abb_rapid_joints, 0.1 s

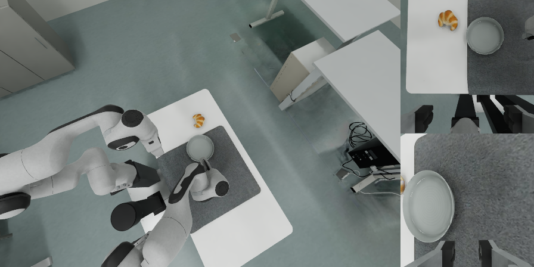R joints 14 12 9 -130 37 145 37, 503 -6 103, 0 41 -91, 0 -91 -41, 24. L joints -1 -43 0 -147 -1 106 44, 328 240 323, 2 -1 -100, 0 -100 1, 78. Camera 424 -62 1132, 14 26 -95, 88 -47 0
T_ROB_R: MoveAbsJ [13.9,12.4,8.8,-129.6,37.2,145.3,37.0], vmax, fine, tool0;
T_ROB_R: g_MoveTo 24.3;
T_ROB_L: MoveAbsJ [-1.0,-43.1,-0.4,-147.5,-0.8,105.6,44.3], vmax, fine, tool0;
T_ROB_L: g_MoveTo 78.0;

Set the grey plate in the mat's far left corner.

T_ROB_R: MoveAbsJ [13.7,21.7,10.8,-122.0,43.0,147.3,32.5], vmax, fine, tool0;
T_ROB_R: g_MoveTo 28.1;
